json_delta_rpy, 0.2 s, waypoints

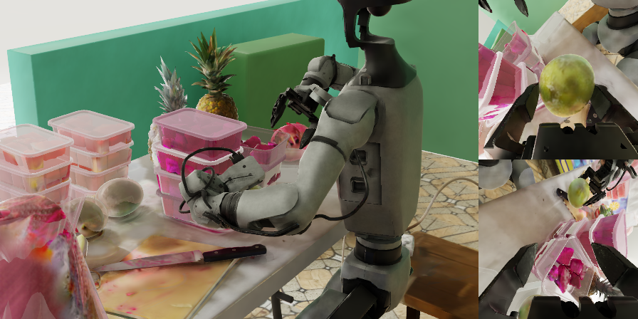R 203 -90 171, 12 72 -69, 55 53 65, 81. L 204 120 95, -9 -86 -50, -75 39 -54, 72. Camera -329 1191 640, 42 -83 -36, -89 -45 0

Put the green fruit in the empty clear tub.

{"right": {"position": {"x": -14.0, "y": 60.5, "z": -8.6}, "rotation": {"roll": -3.5, "pitch": -7.3, "yaw": 15.7}, "grip": 1.00}, "left": {"position": {"x": -18.9, "y": -30.3, "z": 8.7}, "rotation": {"roll": -5.7, "pitch": 3.7, "yaw": -7.5}, "grip": 0.39}}
